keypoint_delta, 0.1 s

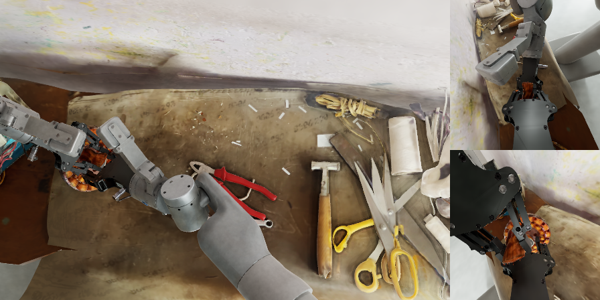R -244 1249 263, -70 59 40, 65 30 69, 47. L -232 1166 257, 67 71 -21, -37 8 -93, 26. Camera 1325, 0 97 23, 100 0 0

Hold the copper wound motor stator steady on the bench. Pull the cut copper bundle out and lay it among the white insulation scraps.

R502501500496499495505503505 L502497499510498525490502477
